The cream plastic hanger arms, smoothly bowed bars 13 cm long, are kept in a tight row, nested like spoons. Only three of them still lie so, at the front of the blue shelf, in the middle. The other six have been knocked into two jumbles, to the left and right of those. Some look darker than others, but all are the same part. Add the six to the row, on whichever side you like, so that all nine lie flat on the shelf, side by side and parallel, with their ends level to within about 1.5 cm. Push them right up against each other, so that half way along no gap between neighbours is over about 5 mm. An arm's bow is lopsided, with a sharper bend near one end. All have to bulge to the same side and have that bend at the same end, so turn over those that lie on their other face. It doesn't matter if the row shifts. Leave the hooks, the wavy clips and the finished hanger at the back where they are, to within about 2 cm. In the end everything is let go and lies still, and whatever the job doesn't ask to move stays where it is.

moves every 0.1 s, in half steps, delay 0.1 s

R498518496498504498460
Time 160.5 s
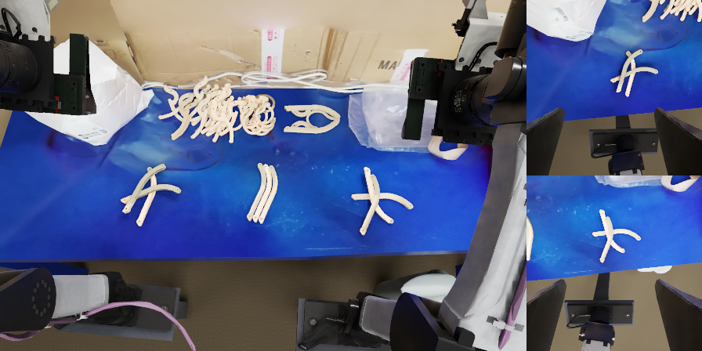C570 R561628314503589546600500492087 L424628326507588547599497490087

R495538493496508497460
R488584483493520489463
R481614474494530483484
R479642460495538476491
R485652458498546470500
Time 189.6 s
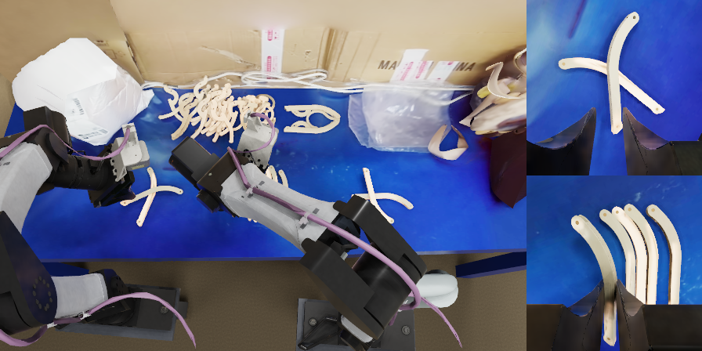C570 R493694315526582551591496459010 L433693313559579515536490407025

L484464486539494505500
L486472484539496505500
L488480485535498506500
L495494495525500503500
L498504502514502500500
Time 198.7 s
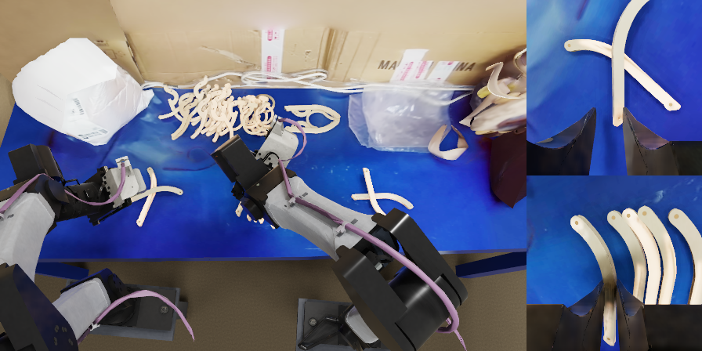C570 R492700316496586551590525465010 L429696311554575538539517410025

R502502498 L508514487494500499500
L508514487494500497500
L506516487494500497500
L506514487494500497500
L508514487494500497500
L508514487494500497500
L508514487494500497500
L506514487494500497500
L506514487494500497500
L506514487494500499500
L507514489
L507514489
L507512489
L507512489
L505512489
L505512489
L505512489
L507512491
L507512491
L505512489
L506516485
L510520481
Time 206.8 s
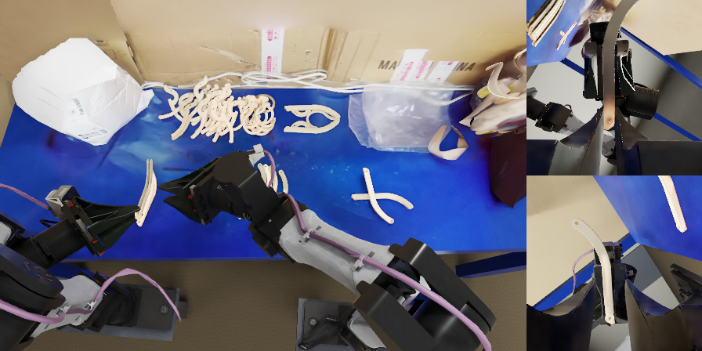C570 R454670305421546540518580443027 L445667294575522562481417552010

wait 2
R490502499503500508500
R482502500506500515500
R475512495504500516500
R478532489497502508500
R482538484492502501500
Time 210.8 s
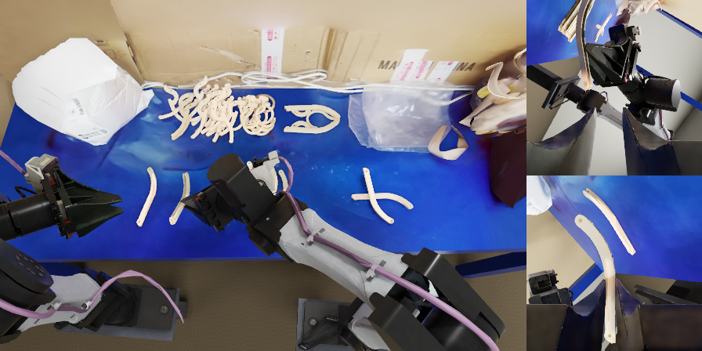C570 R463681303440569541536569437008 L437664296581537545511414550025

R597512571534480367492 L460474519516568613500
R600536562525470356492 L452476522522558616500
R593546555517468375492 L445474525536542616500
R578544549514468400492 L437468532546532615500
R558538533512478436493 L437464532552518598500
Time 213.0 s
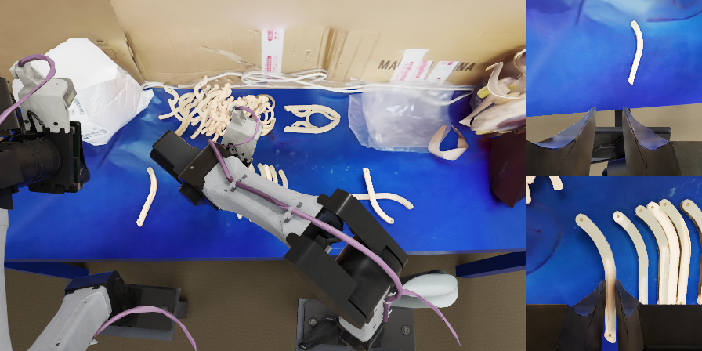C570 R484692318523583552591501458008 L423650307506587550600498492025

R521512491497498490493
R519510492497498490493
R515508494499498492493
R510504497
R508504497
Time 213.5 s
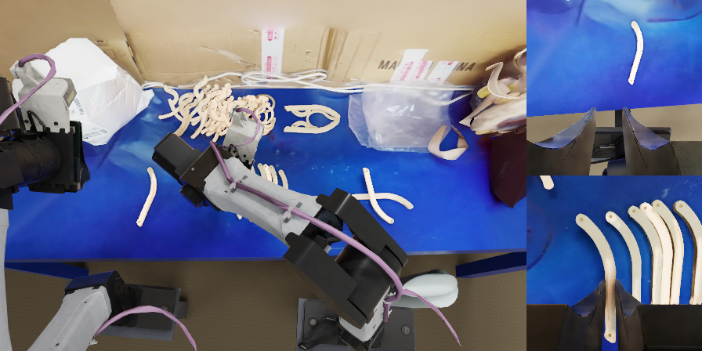C570 R486693317525582551591498459008 L423650307506587550600498492025

R506502497
R504502498
R504502498
R504502498
R504502498
R504502498
R504502498
R504502498
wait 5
R500508500502496502493
R502514498506492503493
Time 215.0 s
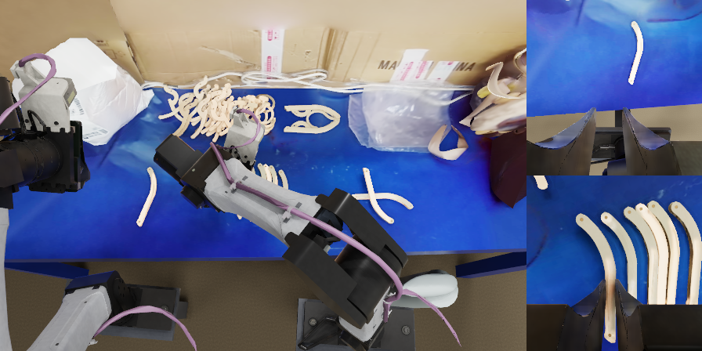C570 R487693317526582551591497460008 L423650307506587550600498492025

R502520498508490503493
R500516498508490503493
R496506502508494503493
R498508500504496503493
R498506500
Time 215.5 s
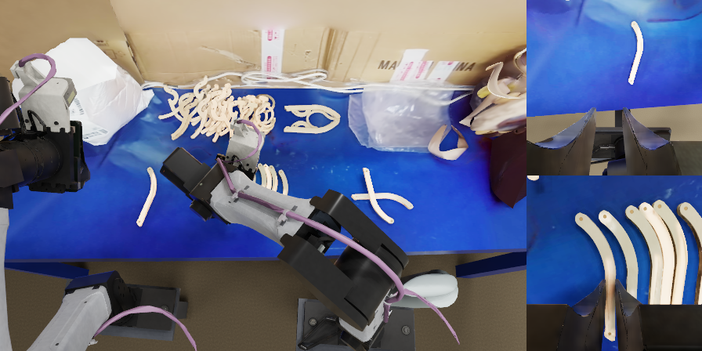C570 R488699316523579556593498464008 L423650307506587550600498492025

R498506498
R498506496
R498506496
R498504496
R498504496
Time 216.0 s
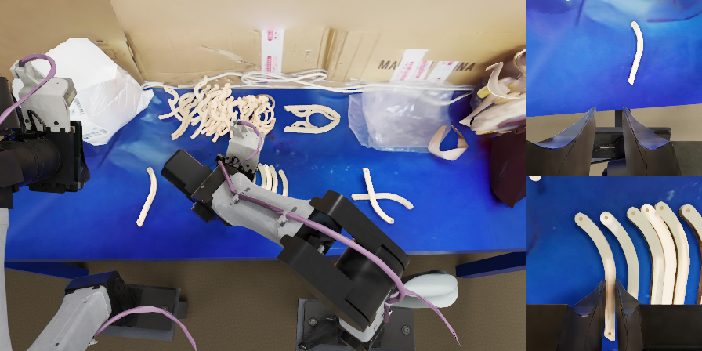C570 R488699317523579558593499464008 L423650307506587550600498492025

R498504496
R498504496
R498504496
R498504496
R498504496496500502514
R498504496496500502511
R498504496497500504508
R496502498
R494502499
R492498501
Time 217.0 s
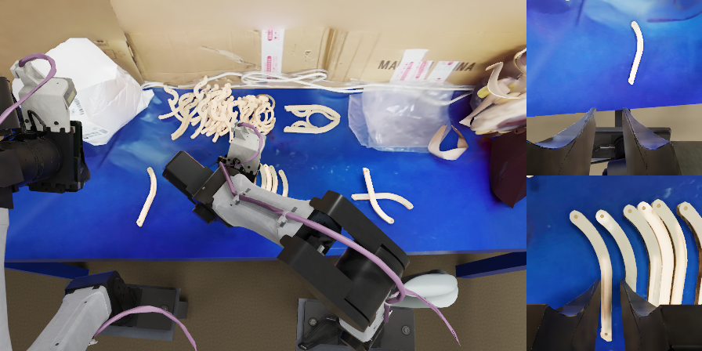C570 R488700316523579557594498465018 L423650307506587550600498492025

R492498501
R492498501
R485474508501500508500
R477452513503500512500
R480430515505500511500
R478412517508500513500
R504406518501498510500
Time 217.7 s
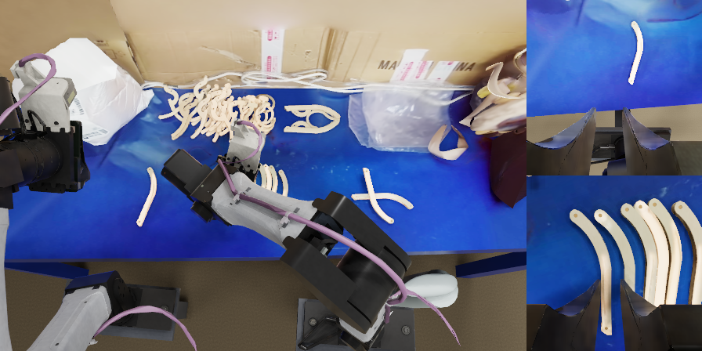C570 R489697315524579556594497465018 L423650307506587550600498492025

R528410517493494507500
R578432515478486501514
R617452516468478498514
R650470508462466499508
R666488494456454499500
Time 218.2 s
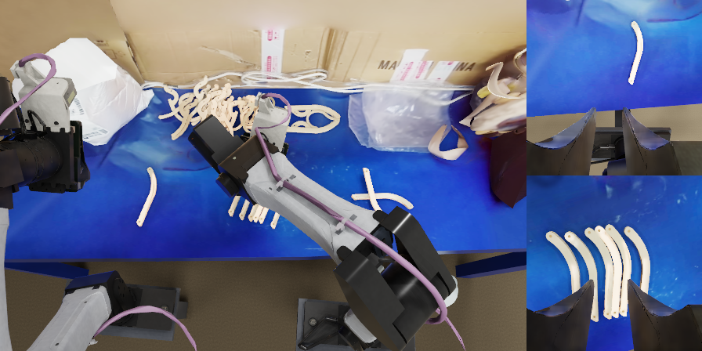C570 R504686318523585547594492468032 L423650307506587550600498492025

R670492487460444505500
R664492488467438510500
R650488492480434515500
R639486501492432517500
R603496506500438516500
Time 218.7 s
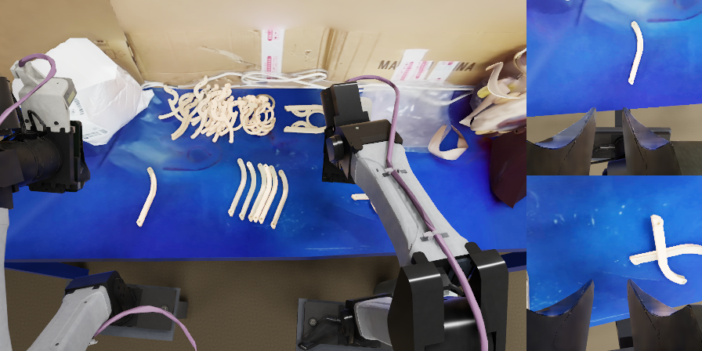C570 R543686316514595530599488490032 L423650307506587550600498492025

R573508507506444513500
R531522506507458511500
R507530505505470509500
R494526503503482508500
R494522503501490508500
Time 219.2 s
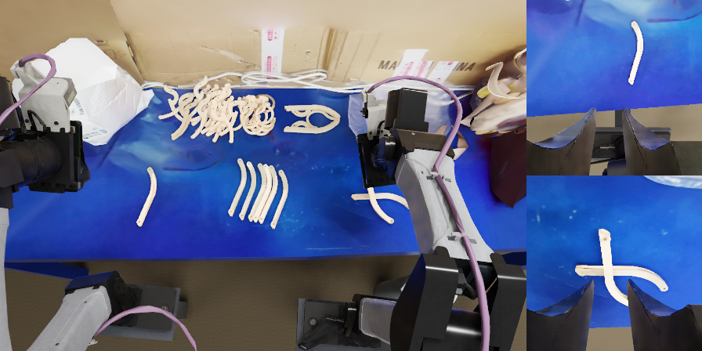C570 R556689317504595532599492514032 L423650307506587550600498492025

R496514502501496508500
R496508502501498508500
R496504502501500506500
R497502504501500506500
R497502504501500506500
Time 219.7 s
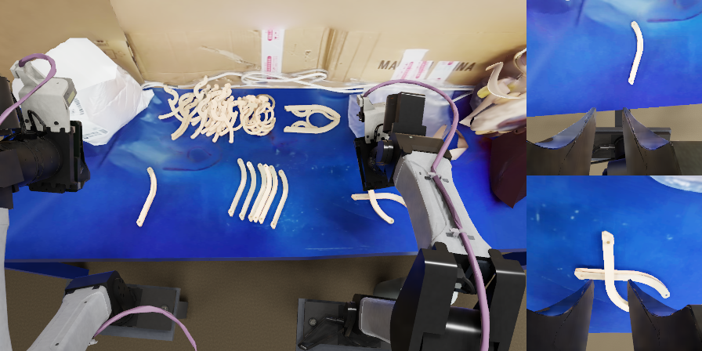C570 R556692317502595532598492517032 L423650307506587550600498492025

R497502504501500506500
R497500504503500506500
R497500504503500506500
R498500504501500506500
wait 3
R498498502
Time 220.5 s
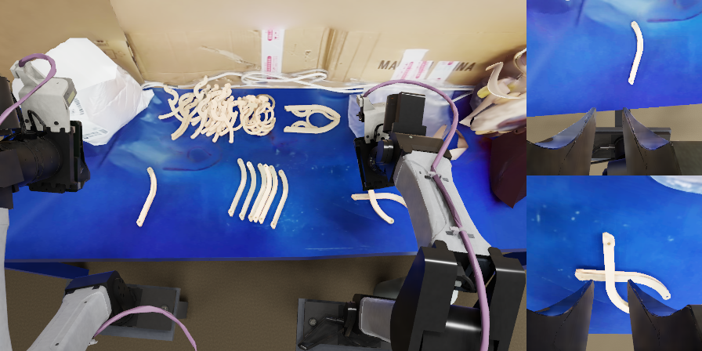C570 R556692317502595532598493517032 L423650307506587550600498492025

R498498504
R498498504
R498498504
R498496504
R498496504
R498504504504498502500
R498510504504496502500
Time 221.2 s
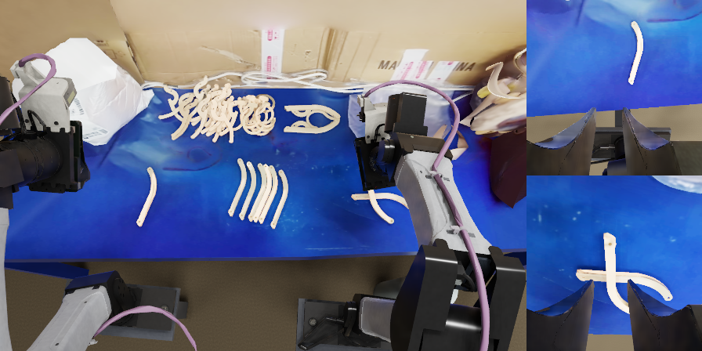C570 R556692317500595532598494517032 L423650307506587550600498492025

R500522500504494502500
R500530496
R500530496
R500528496
R500520496
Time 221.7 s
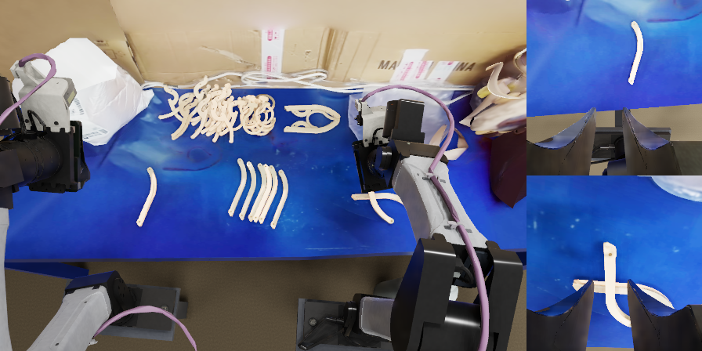C570 R556696318499594535598494520032 L423650307506587550600498492025

R500514496
R500508498
R500506498
R500504498
R500504498
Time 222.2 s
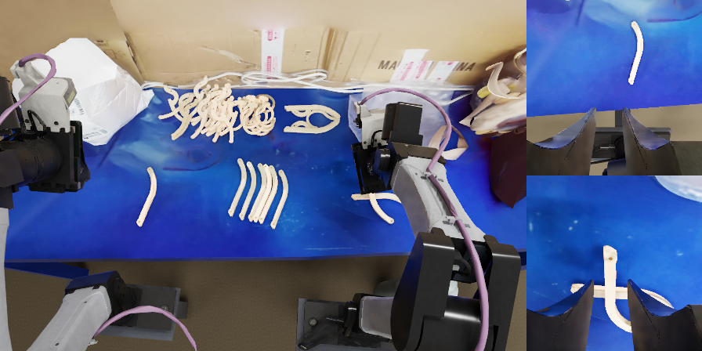C570 R556698318499594534598494520032 L423650307506587550600498492025

hold
hold
hold
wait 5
R500500500500500498468
R500500500500500498468
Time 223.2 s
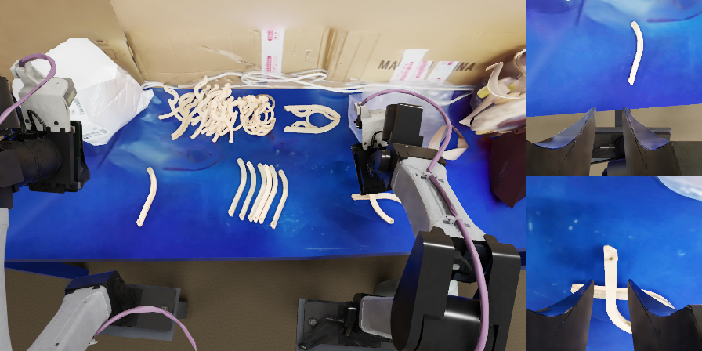C570 R556699317498594534598494520023 L423650307506587550600498492025

R500500500500500498486
R500500500500500498493
R500500500500500498493
R500500500500500498493
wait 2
R499476508504500500493 L506518497502504498508
R498452518508500499493 L513536494504508498508
R496430517508500499493 L528582482507516495500
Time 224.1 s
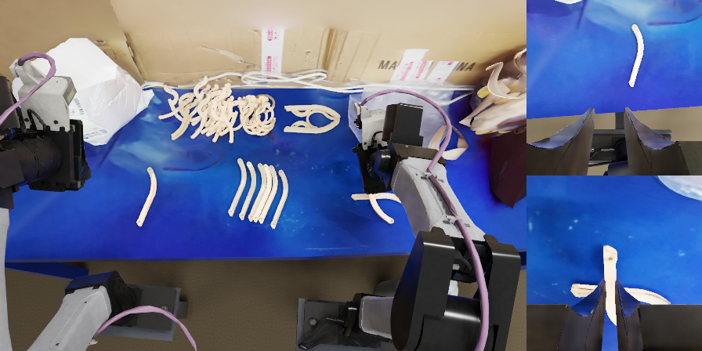C570 R556699317498594533598495520008 L423650308505586551600499492030

R497408527514498496493 L541616475511522493500
R483402526515488494493 L550640468511528493500
R470408522511476495493 L554648465511530491500
R445434513505452491493 L548642468507528491500
R431456508503434488493 L543632469505524491500
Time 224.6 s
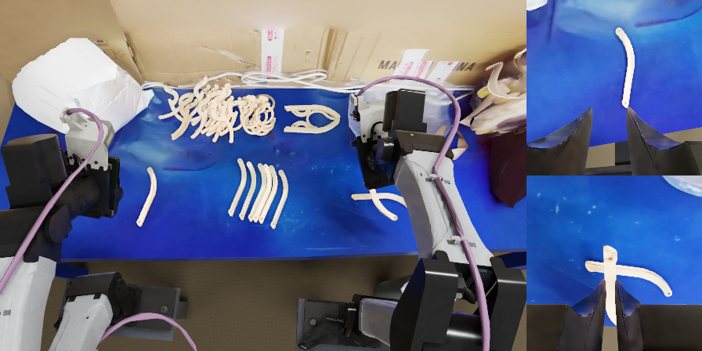C570 R553689316497595532597495524008 L429671307513579560598499480032

R405474501498406484493 L530600478501516494500
R389480497496388484493 L520580479497510494500
R377484499496372484493 L510552487498506496500
R373492497494364485493 L508542487496504497500
R367492498497360488493 L507528489
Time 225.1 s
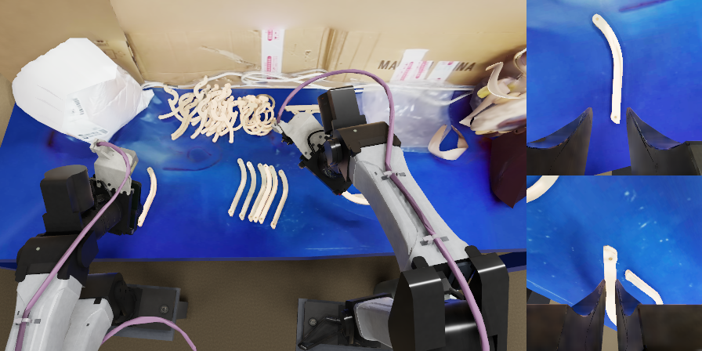C570 R531687313488598518558492581008 L433690304519576562596498473032

R361488501497358492493 L507522489
R357484501498356496493 L507518489496504498500
R353484500498354500493 L509518489496504498500
R355486498496356502493 L507518489496504498500
R356486495495358505493 L505518489
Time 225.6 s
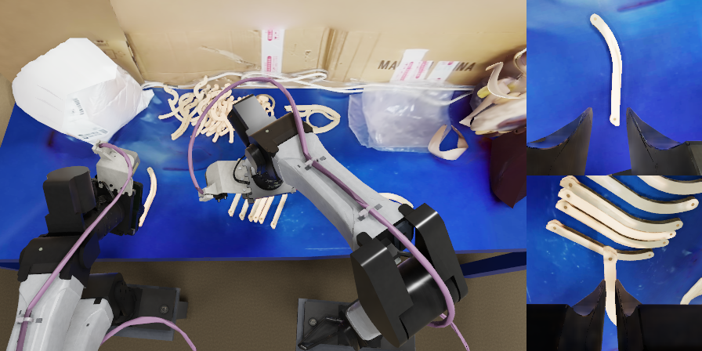C570 R504687310488599499470498595008 L433690304520575563596498472032

R371490498495374509493 L503518490
R385492498495388511493 L503518488
R411502497495414511493 L503518488
R429512497497432508493 L505518487
R455522495497456506493 L505518489
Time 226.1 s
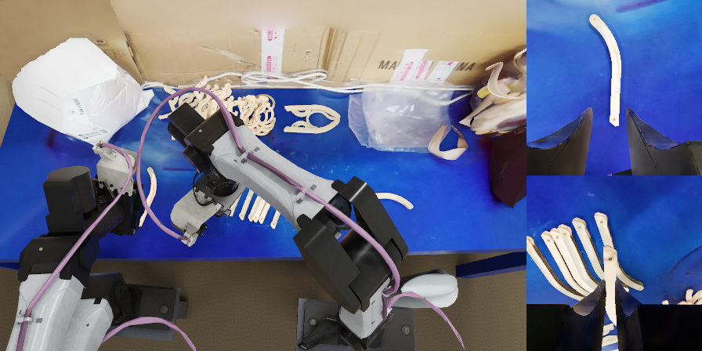C570 R484688309493599487417501555008 L434690304520575563596498471032

R469526496499474506493 L503518490
R479522496499486506493 L503518490
R487522490496492502493 L503518488
R492516485494494501493 L505518487
R492510485496496500493 L505518489
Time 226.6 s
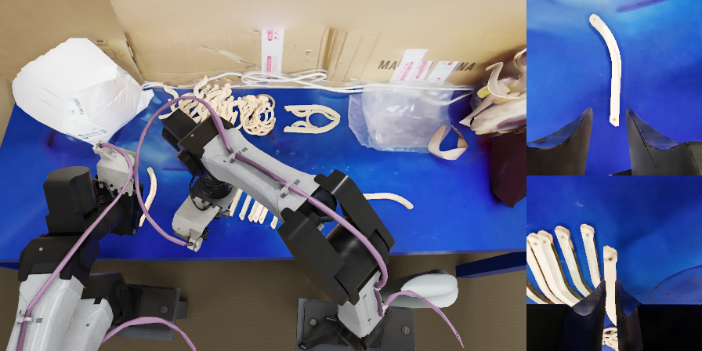C570 R480693310494599486409500541008 L434690304520575563596498471032

R490504487496496502493 L503518490
R490502487496496502493 L503518490
R490500487 L503518488
R492500487 L503518488
R492500487 L503518488
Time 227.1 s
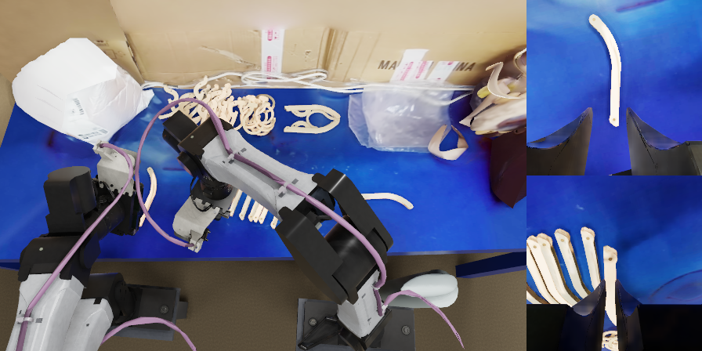C570 R480694309494599485408500540008 L434691304520575563596498471032

R493500491 L503518490
R493500493 L503518490
R493498493 L503512492
R493500493 L503510494
R493498493 L503510494
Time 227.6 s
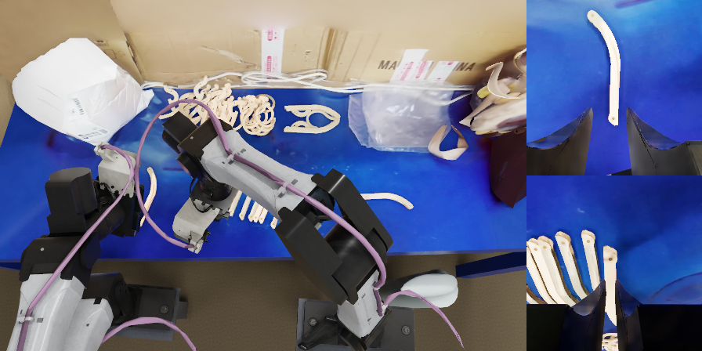C570 R480695309494599485408500540008 L434692304520576562596498471032

R493500493 L503510494
R493500493 L503510494
R493500493 L503510494
R495500493 L503506496
R493498493 L504502498
R495500493
R493498493
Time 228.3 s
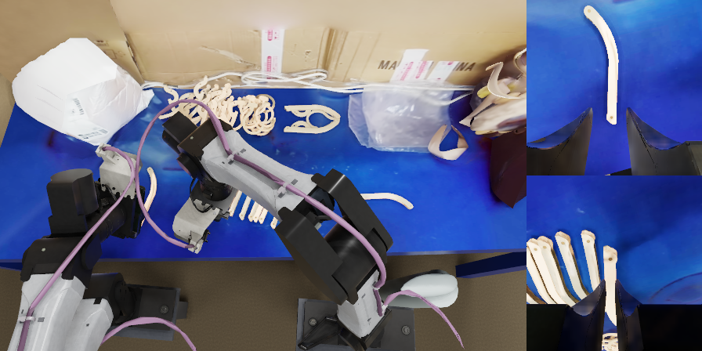C570 R479695309494599485408500540008 L434693303521577561596497471032

R493498493
R493498493
R493498493
R493498493
R493498493
R493498493
R495498495
R498498496
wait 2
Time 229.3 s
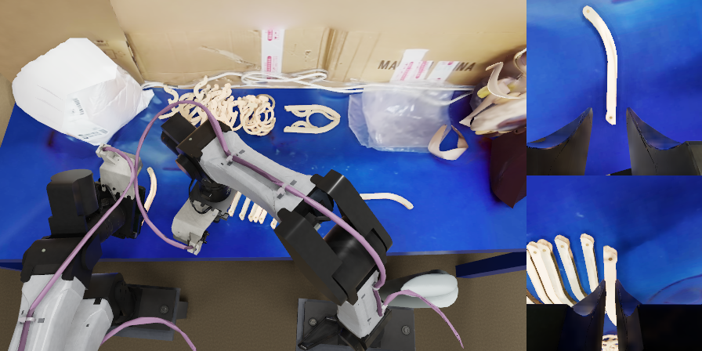C570 R479695308493599484408500539008 L434693303521576561595497470032

R498506500 L502508500
R498516500500498502493 L502516500
R498526498 L502524502
R502536496500498502493 L502528502
R503536496 L502530500
R505534495 L500530496
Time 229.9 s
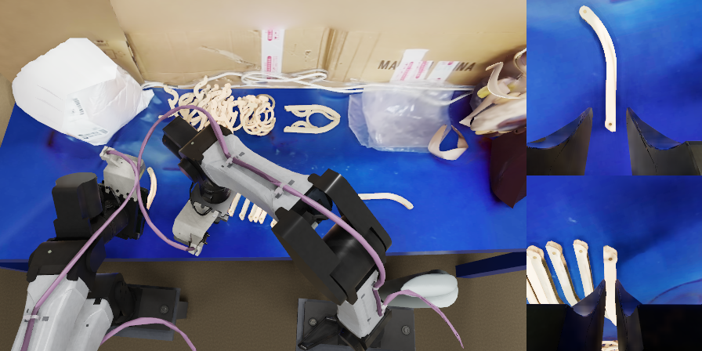C570 R478698308491599485408497538008 L435696304522575562595498469032

R503526496 L498522496
R504520498 L498516498
R504514498 L498510500
R502510498 L498506498
R504508498 L498504498
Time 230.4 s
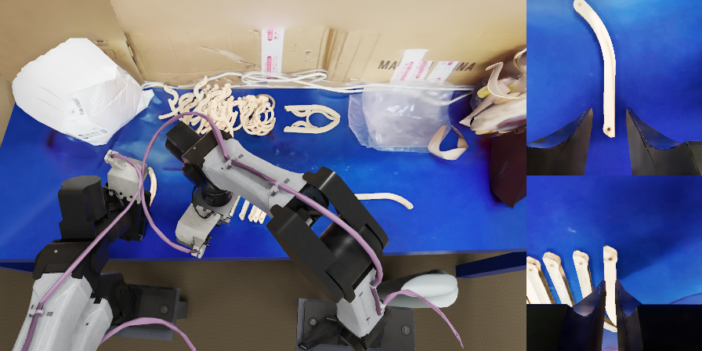C570 R478701308491598485407497538008 L435700303522576562595497469032

R502508498 L498504500
R502508498 L498504500
R502506500 L498504498
R502506500 L498504498
R502506498 L498504498
R502506500
R502506498
R502506500
R502506500
R502506500
R502506500
R502506500
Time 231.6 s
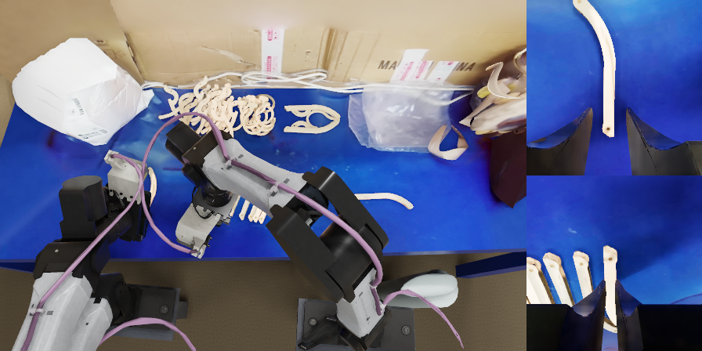C570 R478701308491598485407497538008 L435700303522576561595497470032

R502506500
R502506498
R502506500
R502506498
R502506500
R502506498
R502506500
R502506500
R502506498
R502506498
R502506500500500498514 L500500500500498500468
R502506498500500498511 L500500500500498500468
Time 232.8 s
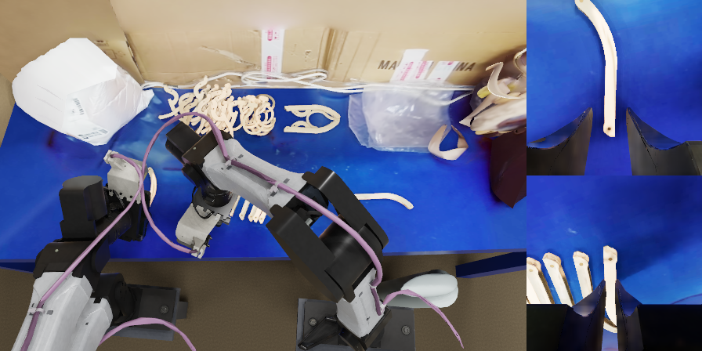C570 R478702308491598485407497538008 L435700303521576561596497471032

R502504498500500498508 L500500500500498498486
R506502497 L498498502500500498493
R506502497 L498498500500500500493
R504502498 L500498500500500500493
R504502498
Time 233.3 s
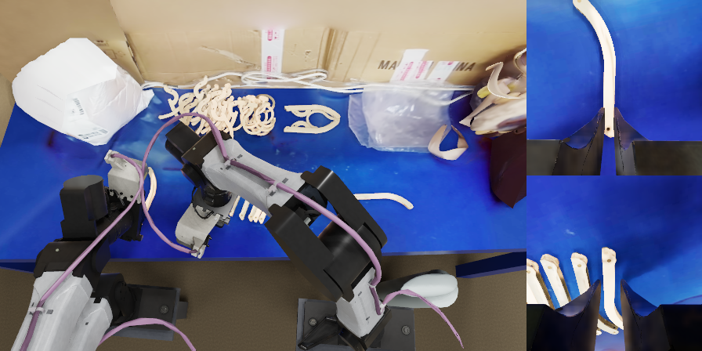C570 R478702308491598485407497537018 L435700303521576561596497471008

R504502498
R498478504502500502500
R491456511505500505500
R489436511505500505500
R486416516507502507500
R490410517511508509500
R496408517513516508500
R510424517513532505514
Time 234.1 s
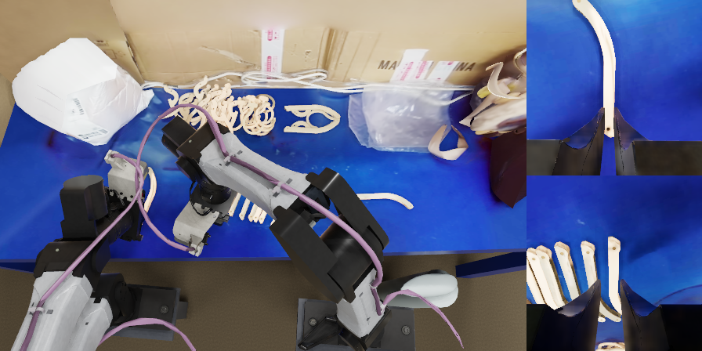C570 R479696307494598483407501538018 L435700303521576561596497471008

R522442517512546499514
R540460515511566493508
R556470515512580486500
R576474513514600482500
R592478513514616480500
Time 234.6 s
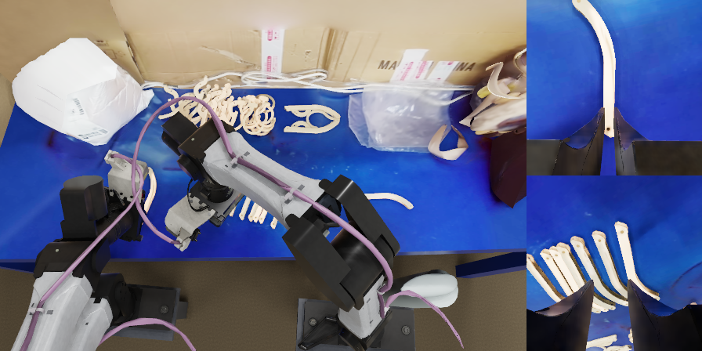C570 R483692307494599486422505562032 L435700303521577561596497471008

R601474518520634479500 L499474510506500499493
R605470519524646479500 L498452516510500499493
R607466519528654479500 L498430518510500501493
R607466517530658480500 L501414522512500501493
R607468515534660482500 L526414519508502499493
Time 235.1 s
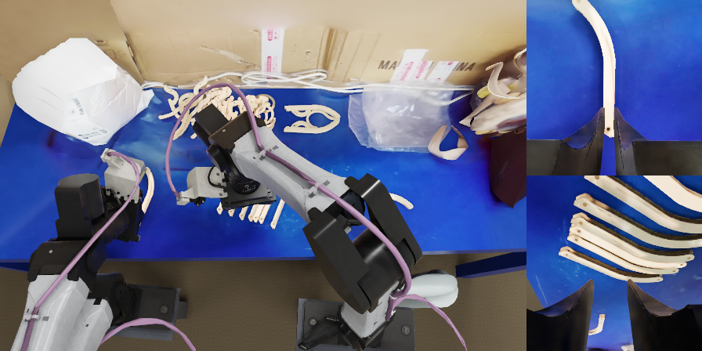C570 R502692308502600493492507599032 L435695302521577560596496471008

R607468515536662482500 L552420516504502498493
R607470515540662481500 L604442510496500497493
R605470515542660483500 L638466505488494497493
R604472513544658483500 L663486500486484502493
R605470515548658482500 L670490509494474503493
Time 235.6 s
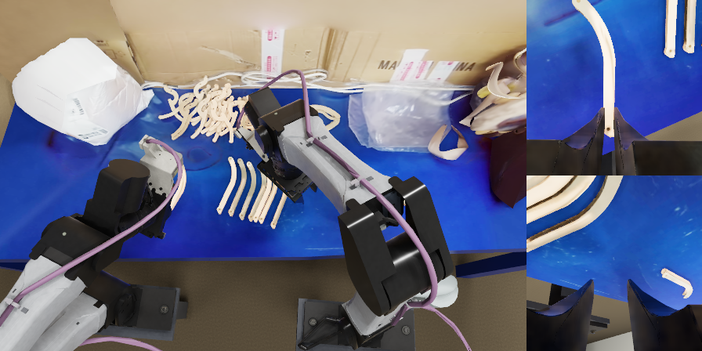C570 R522691309514599501577489563032 L455685300529581551590495457008

R605472515550656482500 L679486514504472502493
R605472515554656479500 L683486516512474499493
R605474517556654479500 L684482518519480492493
R605474517558652477500 L682480518525484487493
R603474518558642477500 L643494517522488485493
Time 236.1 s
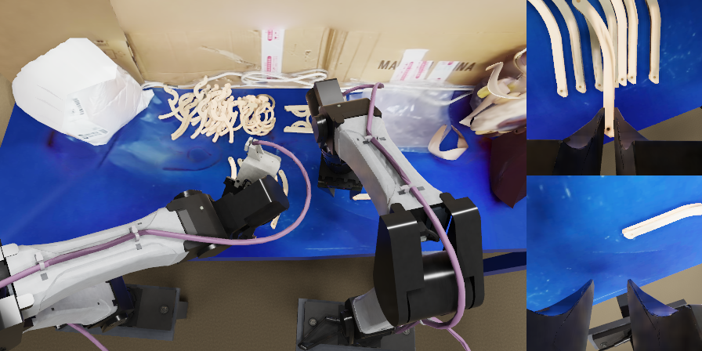C570 R540689309526596504595475479032 L490687299523585548591500458008

R599474516557634475500 L609506517518490486493
R589474515553618475500 L558520515513492492493
R582474514549606476500 L532528514509494495493
R574476513543590477500 L517524510508496497493
R568478512540576477500 L507526507506496499493
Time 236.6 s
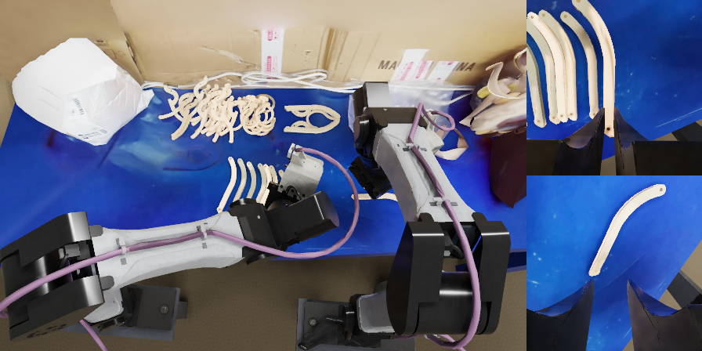C570 R556689310540592501543482411032 L511690300527578556592496460008

R556488509534560480500 L496524502
R547498508528546482500 L492522501
R539508505522532483500 L492518499
R532514502516522486500 L494518501
R528512501510516487500 L494518501
